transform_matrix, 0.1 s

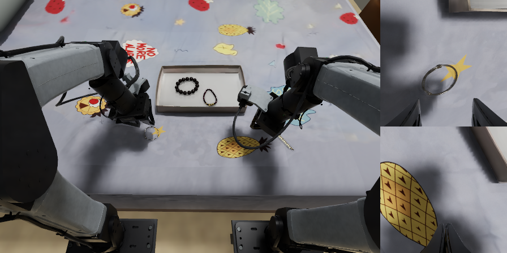R 280 -169 79, 15 30 -94, 87 -49 -2, 3. L 292 148 69, 0 -29 -96, -4 -95 29, 45. Camera -3 10 564, 50 1 -87, 1 -100 0
right matrix: 0.465 0.873 0.145 0.280 0.819 -0.487 0.304 -0.169 0.336 -0.023 -0.941 0.079; gripper: 0.003
left matrix: 0.999 -0.038 -0.003 0.292 -0.038 -0.955 -0.295 0.148 0.009 0.295 -0.956 0.069; gripper: 0.045

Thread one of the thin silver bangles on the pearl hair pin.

right matrix: 0.559 0.806 0.197 0.267 0.757 -0.592 0.275 -0.200 0.338 -0.004 -0.941 0.084; gripper: 0.015
left matrix: 0.999 -0.042 0.025 0.291 -0.038 -0.989 -0.144 0.149 0.031 0.143 -0.989 0.066; gripper: 0.052
